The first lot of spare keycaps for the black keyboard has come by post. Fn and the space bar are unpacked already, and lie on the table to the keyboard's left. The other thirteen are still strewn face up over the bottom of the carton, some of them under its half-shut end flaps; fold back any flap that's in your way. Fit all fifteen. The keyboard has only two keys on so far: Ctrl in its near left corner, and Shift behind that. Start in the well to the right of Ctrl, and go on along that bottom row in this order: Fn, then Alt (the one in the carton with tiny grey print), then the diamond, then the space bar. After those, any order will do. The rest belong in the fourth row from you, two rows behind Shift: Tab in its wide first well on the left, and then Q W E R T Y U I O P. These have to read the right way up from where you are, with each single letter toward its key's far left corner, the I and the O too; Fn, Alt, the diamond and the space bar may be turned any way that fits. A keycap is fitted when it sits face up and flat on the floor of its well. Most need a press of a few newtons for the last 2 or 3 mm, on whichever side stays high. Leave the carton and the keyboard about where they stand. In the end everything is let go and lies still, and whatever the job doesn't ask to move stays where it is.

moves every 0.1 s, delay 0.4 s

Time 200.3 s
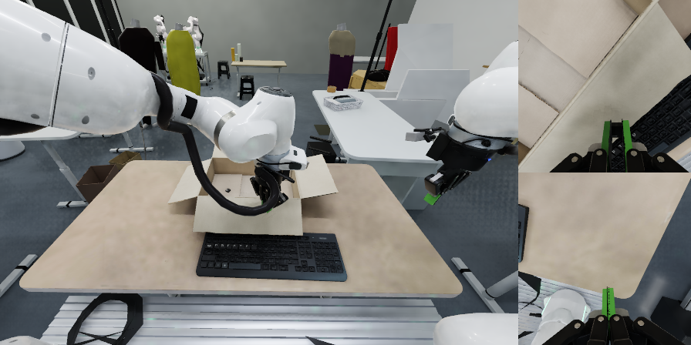C537 R612594344500600500594500534000e598517226 L506618357500600503564503423014e415515288

L495511484501519500490
L495512483501518501490
L495512482501518501490
L495512483501519501490
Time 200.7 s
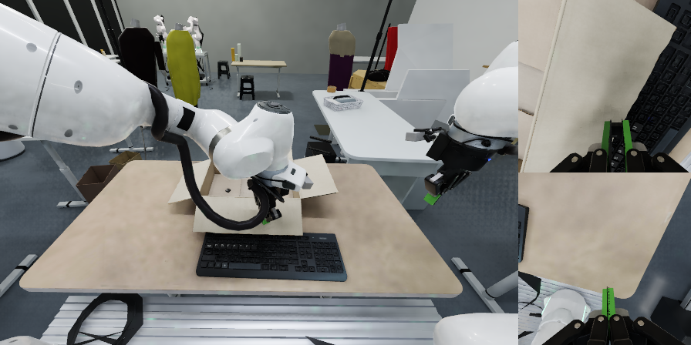C537 R612594344500600500594500534000e598517226 L505623349500600504540504408014e413514285

L496513488501513500490
L498514494501507500490
L499513498500504500490
L500511498500503500490
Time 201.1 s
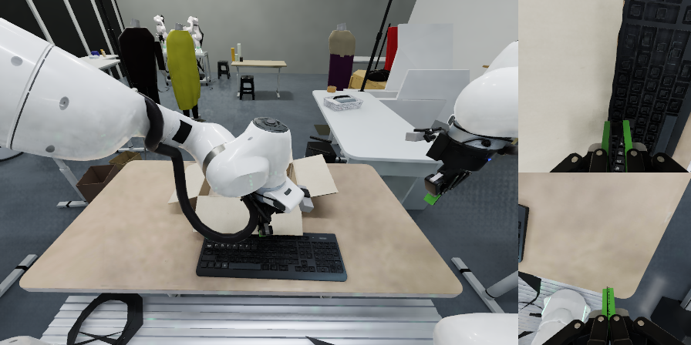C537 R612594344500600500594500534000e598517226 L503628342500600505513505401014e412513283

L500508498501503500490
L499507498501503500490
L500507497500503501490
L500507498
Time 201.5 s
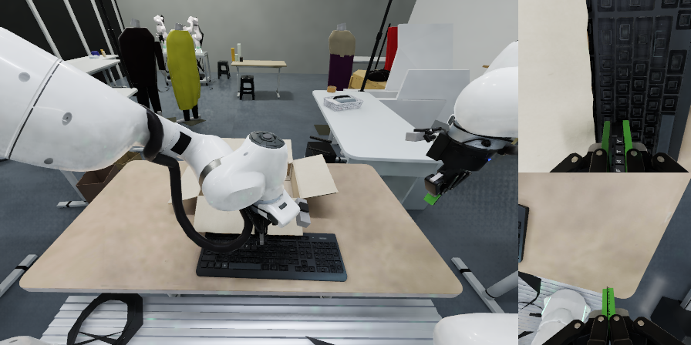C537 R612594344500600500594500534000e598517226 L502634340500600505503505400014e412513283

L500508498501503500490
L500504500
L500502499
hold
